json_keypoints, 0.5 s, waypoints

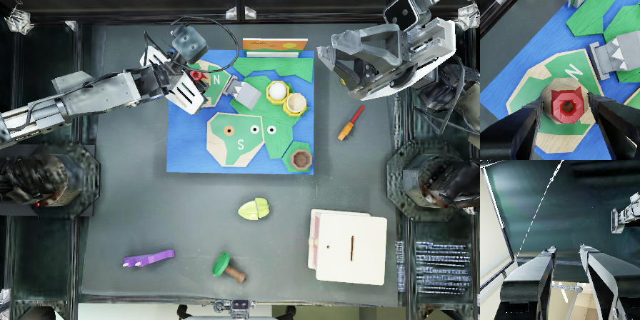R 162 -117 473, 18 92 34, -14 37 -92, 22. L 225 96 152, 36 -40 -84, -71 -70 3, 42. Camera 6 -14 861, 5 2 -100, 0 -100 -2
{"right": {"points": [140.3, -227.6, 431.5, 165.2, -124.7, 491.7, 159.3, -109.3, 453.4]}, "left": {"points": [181.7, 144.7, 252.6, 202.6, 74.5, 152.6, 246.8, 118.1, 150.5]}}

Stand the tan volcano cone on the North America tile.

{"right": {"points": [140.3, -227.6, 431.5, 165.2, -124.6, 491.4, 159.3, -109.4, 453.4]}, "left": {"points": [185.1, 146.6, 237.5, 212.3, 87.8, 134.5, 241.2, 116.6, 133.8]}}
